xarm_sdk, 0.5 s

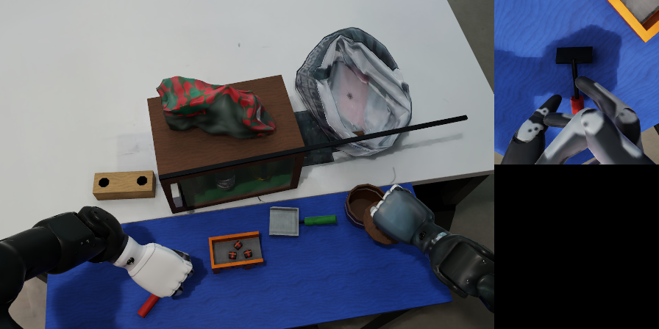R 429 -274 118, 6 7 -100, 67 74 10, 18, tips -74 90 151, -80 132 160, -83 101 130, -110 121 131, -97 103 84. L 386 163 45, 2 16 -99, -72 -68 -12, 32, tips 65 94 155, 69 148 160, 74 111 130, 101 133 132, 88 112 84. Camera 140 38 957, 46 -5 -89, -11 -99 0
right.set_servo_cartesian([428.7, -274.2, 117.8, 174.5, -0.3, 137.6])
right.set_gripper_position(183)
right.move_thumb(-74.1, 90.3, 150.8)
right.move_index(-80.0, 132.4, 159.9)
right.move_middle(-82.8, 101.3, 129.7)
right.move_ring(-110.3, 120.9, 130.8)
right.move_little(-96.5, 103.3, 84.4)
left.set_servo_cartesian([386.4, 162.7, 45.0, -172.8, 6.0, -46.2])
left.set_gripper_position(315)
left.move_thumb(65.5, 94.4, 155.0)
left.move_index(69.5, 148.0, 160.1)
left.move_middle(73.8, 110.8, 130.0)
left.move_ring(101.3, 133.0, 132.4)
left.move_little(88.5, 111.9, 83.8)

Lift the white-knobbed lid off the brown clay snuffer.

right.set_servo_cartesian([363.7, -297.1, 77.3, 175.1, -0.5, 135.6])
right.set_gripper_position(0)
right.move_thumb(-74.1, 90.2, 150.8)
right.move_index(-80.1, 132.5, 159.9)
right.move_middle(-82.8, 101.3, 129.6)
left.set_servo_cartesian([386.5, 162.5, 45.1, -172.9, 6.1, -46.2])
left.set_gripper_position(309)
left.move_middle(73.7, 110.7, 129.9)
